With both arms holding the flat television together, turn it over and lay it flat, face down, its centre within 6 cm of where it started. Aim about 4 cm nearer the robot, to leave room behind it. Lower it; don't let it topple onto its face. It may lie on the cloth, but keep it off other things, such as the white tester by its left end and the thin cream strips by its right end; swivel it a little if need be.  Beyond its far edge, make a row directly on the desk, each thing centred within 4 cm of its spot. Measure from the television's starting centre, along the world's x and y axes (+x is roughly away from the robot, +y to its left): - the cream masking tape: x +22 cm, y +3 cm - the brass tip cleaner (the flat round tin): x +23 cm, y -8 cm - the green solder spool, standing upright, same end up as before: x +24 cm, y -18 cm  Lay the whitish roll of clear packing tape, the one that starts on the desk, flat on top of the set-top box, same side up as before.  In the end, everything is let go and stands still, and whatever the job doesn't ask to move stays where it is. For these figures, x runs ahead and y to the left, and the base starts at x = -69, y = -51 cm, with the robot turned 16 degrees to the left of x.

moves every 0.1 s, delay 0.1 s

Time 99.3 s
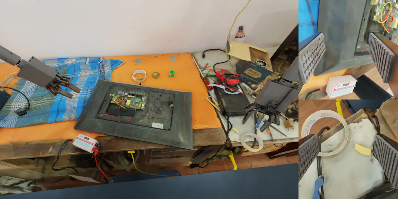C553 R611641317479591463412499548058e670584290 L416629353559581500580441505051e336576289 E494553

R497509492500500500494
R497509493500500500494
R497510493500500500494
R497510493500500500494
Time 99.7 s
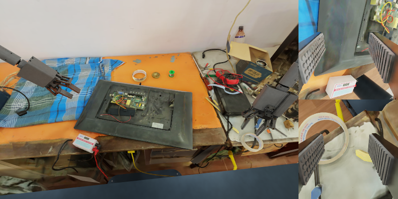C553 R610646313479591464412499548049e669587288 L416629353559581500580441505051e336576289 E494553

R497511494500500500494
R497513495500500500494
R498509496499500500494
R499509497499500500495
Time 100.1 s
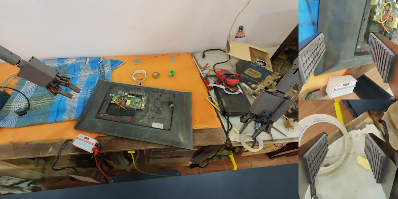C553 R609650311480591463412500548041e668589285 L416629353559581500580441505051e336576289 E494553

R499512499500500500494
R499510499500500501494
R499508498500500501495
R500510498500500500494
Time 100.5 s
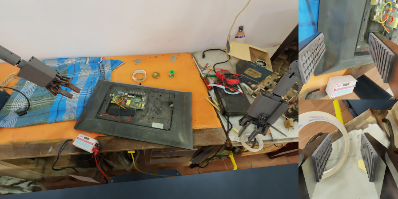C553 R609655311479591464412499548030e668591284 L416629353559581500580441505051e336576289 E494553

R500507499
R500503500
R500501500500500500494
R500500500500500500495
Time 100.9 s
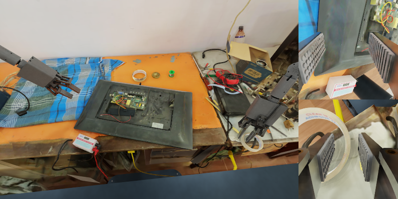C553 R609656311479591463412499548024e667591283 L416629353559581500580441505051e336576289 E494553

R500500500500500500494
R500500500500500500494
R500500500500500500495
R499500500500500500494
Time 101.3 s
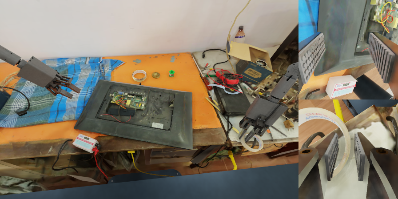C553 R609656311479591463412499548015e667591283 L416629353559581500580441505051e336576289 E494553

R500500500500500500495
R500500500500500500495
R500500500500500500495
R500500500500501500495
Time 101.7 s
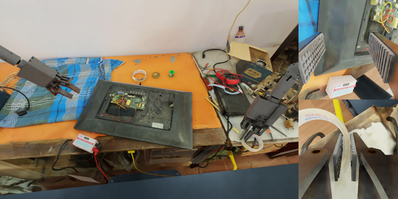C553 R609656311479591463412499548008e667591283 L416629353559581500580441505051e336576289 E494553

R500500500500500500495
R500500500500500500495
R500500500500500500507
hold
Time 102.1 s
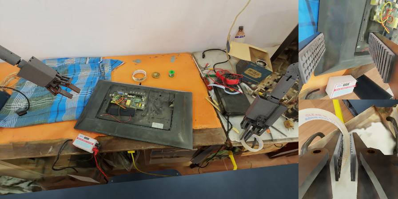C553 R609656311479591463412499548008e667591283 L416629353559581500580441505051e336576289 E494553

R500498500
R500497500
R500492500
R500487500
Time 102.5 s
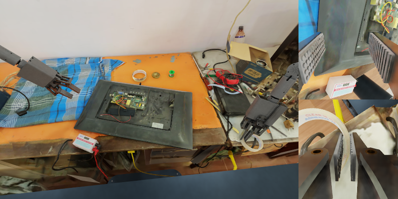C553 R608654311479590463412499548008e668591284 L416629353559581500580441505051e336576289 E494553

R500486501
R500487501
R501487500
R501487500
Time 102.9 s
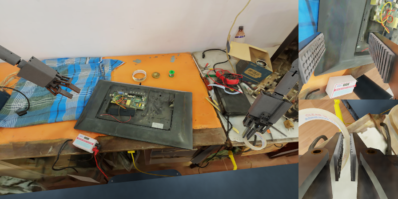C553 R608649311479590463412499548008e669589285 L416629353559581500580441505051e336576289 E494553

R500487501
R500486501
R500486500
R500486500
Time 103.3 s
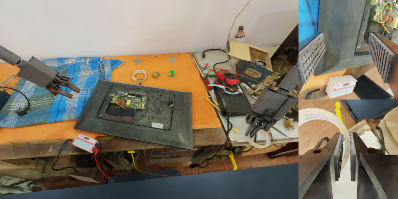C553 R608643311479590463412499548008e669587287 L416629353559581500580441505051e336576289 E494553

R501486501
R501486501
R500487501
R500487500
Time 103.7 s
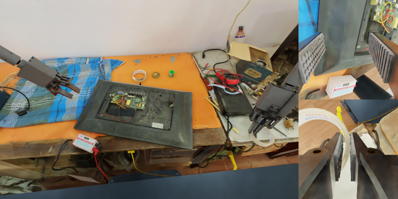C553 R608637311479590463412499548008e670584289 L416629353559581500580441505051e336576289 E494553

R500493500
R501498501
hold
hold
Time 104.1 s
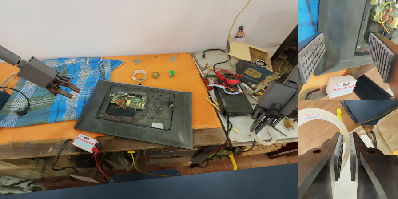C553 R608635311479591463412499548008e670584291 L416629353559581500580441505051e336576289 E494553

R499500504e499500502
R499502516501501501500e495501508
R498504531502501502500e491503515
R497505542502500502500e486502523
R497505549e482501530
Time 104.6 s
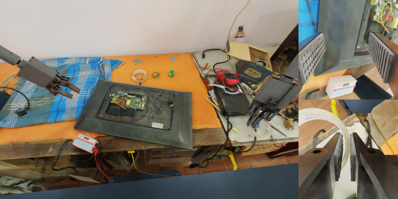C553 R608637326477591466413496548008e665584298 L416629353559581500580441505051e336576289 E494553

R499506553501499501500e479499533
R499507553e477497534
R500506548500497500500e477494534
R501505542499497499500e477492532
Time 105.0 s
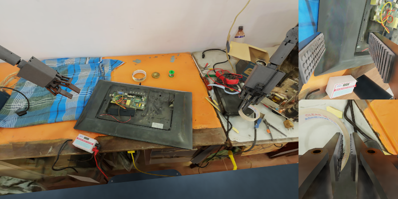C553 R609641347478591465411496545008e657582311 L416629353559581500581441505051e336576289 E494553

R501503535499497499500e478491529
R502502527499497498500e481491524
R501501520499497498500e485491518
R500500511e491494511
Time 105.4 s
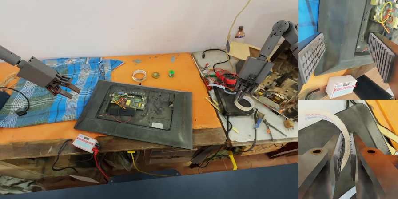C553 R610642356482591463409499541008e650579320 L416629353559581500581441505051e336576289 E494553

R499499504e497498504
hold
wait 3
R500503500
R500506500
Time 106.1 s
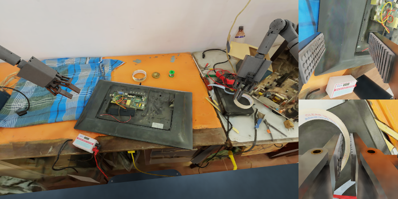C553 R610643357482591462409499541008e648579322 L416629353559581500581441505051e336576289 E494553

R500508500
R500509500
R500508500
R500506500
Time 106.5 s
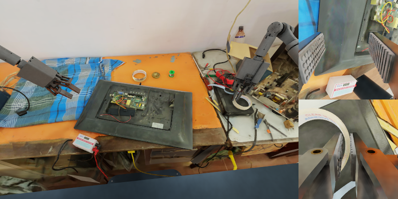C553 R610646358482591462409499541008e648580321 L416629353559581500581441505051e336576289 E494553

R500503500
R500502500
R500501500500500500514
R500500500500500500514
